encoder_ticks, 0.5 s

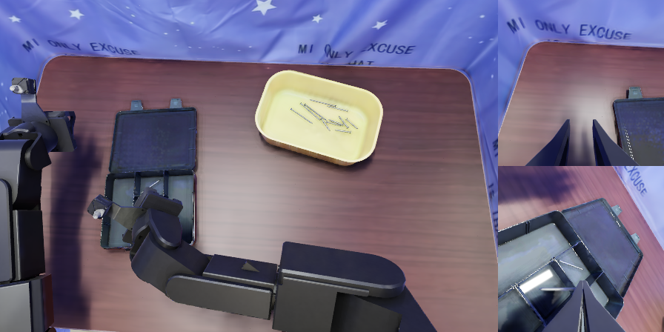R joints -35 -4 87 -80 -6 -27 57, 374 201 76, 67 39 -63, 73 -50 46, 0. L joints 15 -20 9 83 18 -7 -52, 519 387 101, 75 6 -66, 7 -100 -1, 23. Camera 232 -24 723, 31 6 -95, 7 -100 -4
1646,2003,3042,1134,1983,1736,2699,0,2216,1822,2152,2991,2250,1965,1457,23

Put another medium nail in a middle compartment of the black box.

1668,2003,3046,1170,1977,1734,2674,0,2216,1822,2152,2991,2250,1965,1457,23
